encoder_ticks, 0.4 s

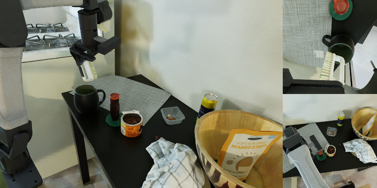R joints 16 101 102 -82 -7 90, 320 160 236, 11 16 -98, -95 -28 -16, 53. Camera 1 -464 503, 62 59 -52, 71 -70 6
2232,3200,3207,1119,1965,3067,53

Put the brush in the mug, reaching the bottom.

2226,3194,3156,1132,1882,3073,13
